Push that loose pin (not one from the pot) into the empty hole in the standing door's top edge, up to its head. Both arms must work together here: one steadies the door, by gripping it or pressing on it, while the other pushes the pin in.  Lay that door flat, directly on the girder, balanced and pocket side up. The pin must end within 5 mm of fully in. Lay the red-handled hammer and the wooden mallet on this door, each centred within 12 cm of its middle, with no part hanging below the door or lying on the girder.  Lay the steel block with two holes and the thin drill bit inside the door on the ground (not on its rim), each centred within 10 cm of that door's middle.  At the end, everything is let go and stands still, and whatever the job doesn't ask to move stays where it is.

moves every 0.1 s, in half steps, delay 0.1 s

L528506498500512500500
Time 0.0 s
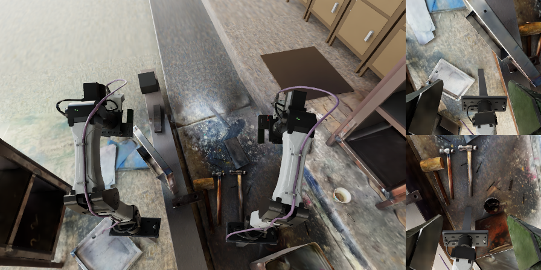C557 R569673357502588547600501495087 L423672363502588547600500496087

L554514496498522500500
L576518491498532500500
L583512486502534500500
L579506480506534500500
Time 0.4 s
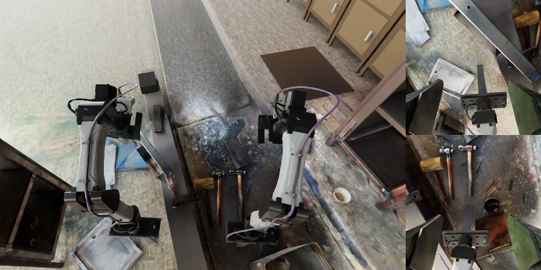C557 R569673357502588547600501495087 L432676363508591542599499485087

L577502479508534499500
L576504475508534499500
L574506473508536499500
L572508469506536500500
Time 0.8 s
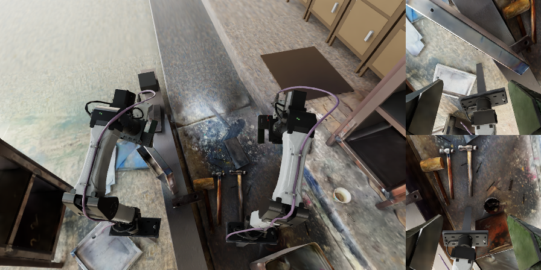C557 R569673357502588547600501495087 L444680359515591539594499466087

L570506467506536500500
L568504465506536500500
L565506461506536500500
L561506458506536500500
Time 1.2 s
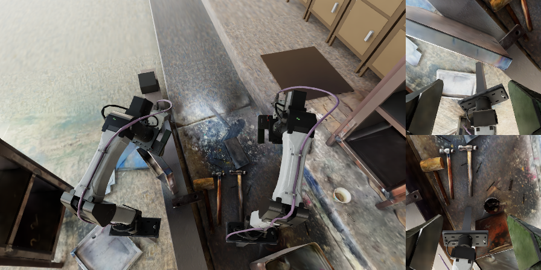C557 R569673357502588547600501495087 L456683353522592534586498449087

L559508454506536500500
L557508452506536498500
L555508450506536498500
L550508448506536498500
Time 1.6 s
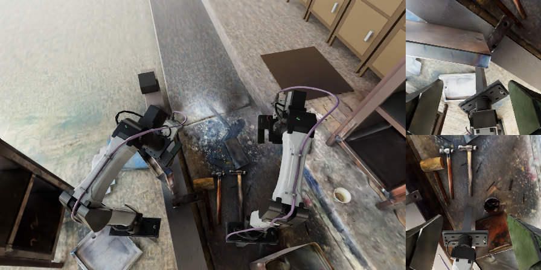C557 R569673357502588547600501495087 L466686346527592528575498434087

L548508446506538498500
L546508445506538498500
L544508443506536498500
L540510441506536498500
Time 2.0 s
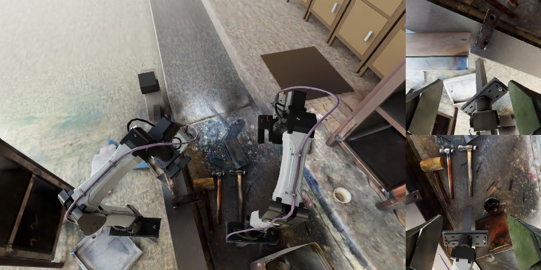C557 R569673357502588547600501495087 L475690335532592521558498419087

L534510441504536498500
L530516442504536498500
L530522440504536500500
L526538442502536502495
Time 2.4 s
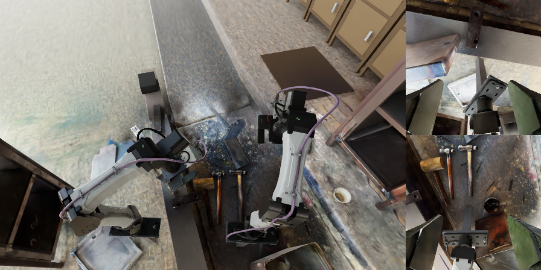C557 R569673357502588547600501495087 L480694327534593515544498410087

L524550448502534502495
L520562469502524504500
L519568481502520506500
L518572501502512506500
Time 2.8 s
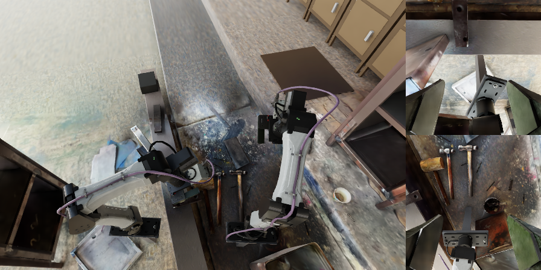C557 R569673357502588547600501495087 L483704318530595507529497404083

L517578511501506508500
L515566515500504506500
L513568519503502508500
L512570523503500508500
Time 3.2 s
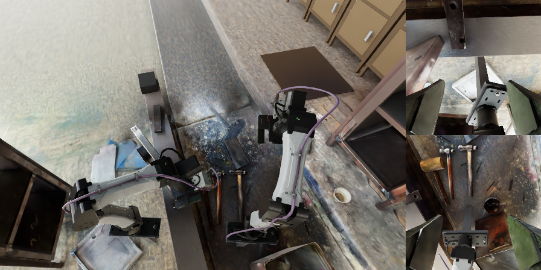C557 R569673357502588547600501495087 L484717317525597503527496404083

L510574525503500510500
L508580526501498512500
L508580530501498512500
L506562528503498508500
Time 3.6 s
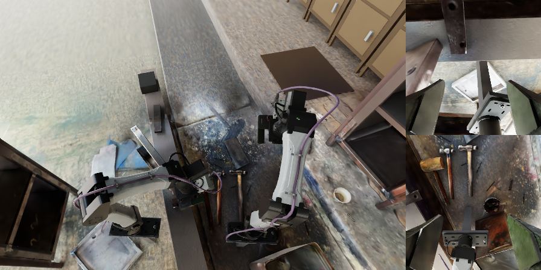C557 R569673357502588547600501495087 L485729319518598502528496404083

L504566526503498508500
L502568526503498508500
L500582528501498512500
L496588530501498512500
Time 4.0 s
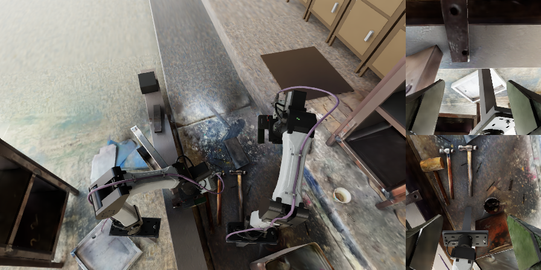C557 R569673357502588547600501495087 L486740322513599501530497405083

L498558524503500508500
L498550524
L498544524
L492552525
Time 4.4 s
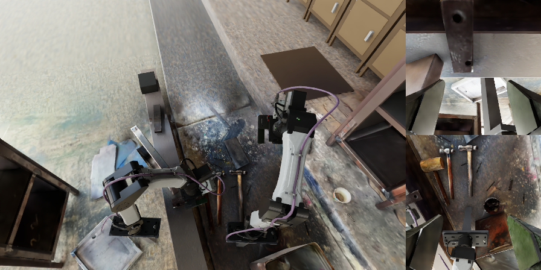C557 R569673357502588547600501495087 L486751325510599501531498405083

L489540517
L491532515
L493526515
L489528515
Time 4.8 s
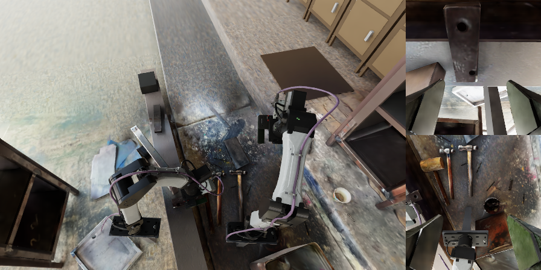C557 R569673357502588547600501495087 L486757327511599501531498405083

L485528511498500506500
L485526509498500506500
L486524507
L486522507
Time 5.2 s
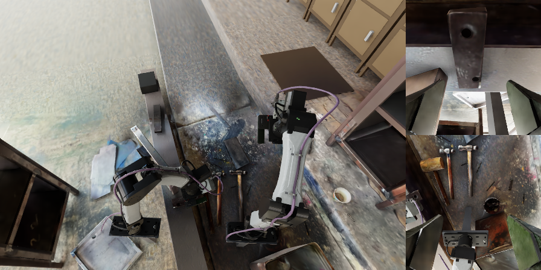C557 R569673357502588547600501495087 L486760328511599502531498405083

L484522507
L484518505
L484512501498502506500
L486508499498502506500
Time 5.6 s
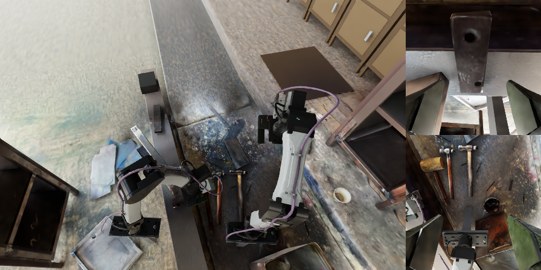C557 R569673357502588547600501495087 L486762329511599502532498405083

L486506499498502506500
L484506499498502506500
L484506497498502506500
L486506497498502506500
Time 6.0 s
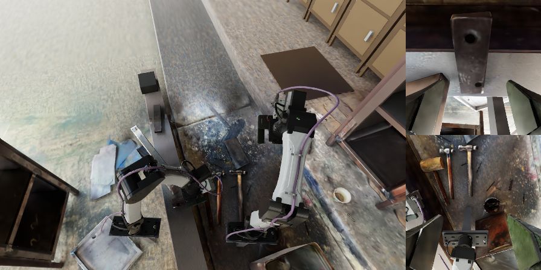C557 R569673357502588547600501495087 L486763329511599502531498405083

L488504499
L492502501
hold
hold
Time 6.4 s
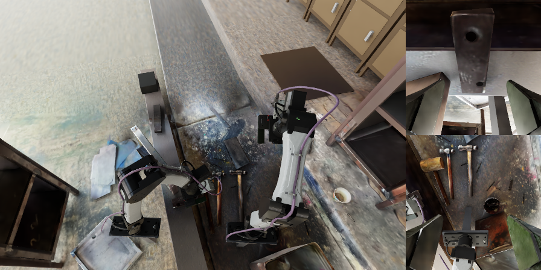C557 R569673357502588547600501495087 L485763330509600502531499405083

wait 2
L502506500
L506512502
L508518503
L517518509
L523516514
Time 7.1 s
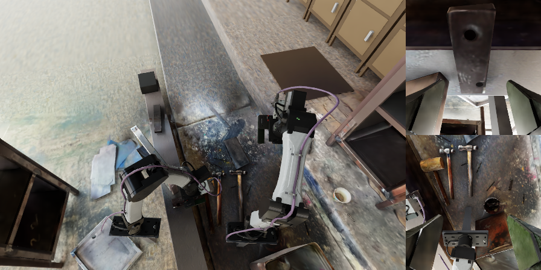C557 R569673357502588547600501495087 L483766329506600500531498405083

L529514518504500494500
L531512520505500492500
L536512522505502492500
L534512522505502492500
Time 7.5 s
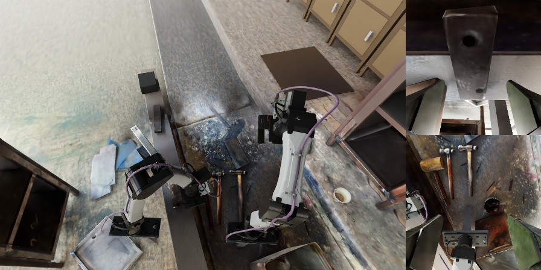C557 R569673357502588547600501495087 L483769329505600499531498405083

L531512520505500492500
L529510518505500492500
L529510516505500490500
L527512516505500492500
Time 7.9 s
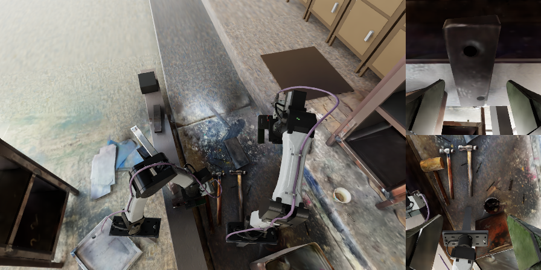C557 R569673357502588547600501495087 L484772329505600499530498405083

L523514514505500492500
L521516511504500494500
L519516511504500494500
L517512509504500494500
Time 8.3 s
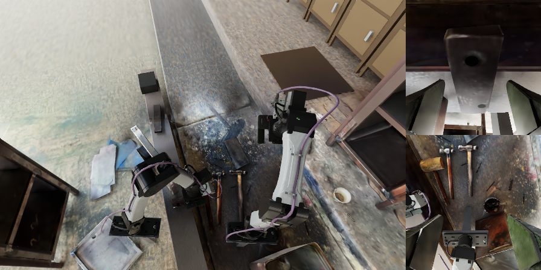C557 R569673357502588547600501495087 L485775330506600500530498405083

L517504509504500494500
L515500509504500494500
L512500505
L512500505
L513500507
L512500505
L512500505
L512500505
L512500505
L512500505
L512500505502500496490
L510498505502500496490
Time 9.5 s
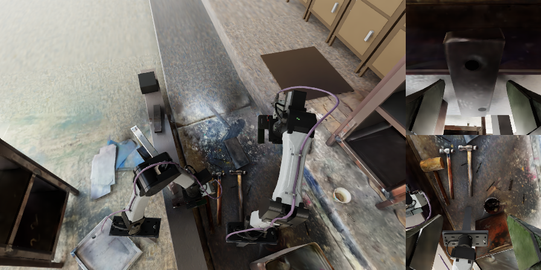C557 R569673357502588547600501495087 L485775330507600501530499405081

L506498502502500498482
L502498498500500500487
L500498498500500500492
hold
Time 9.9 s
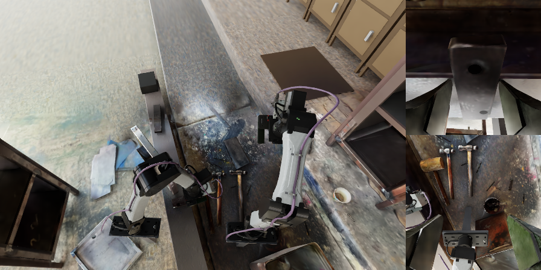C557 R569673357502588547600501495087 L487776331508600502530499405062

hold
hold
L500498498498500500460
L500498498498500500460
L498498498498500502460
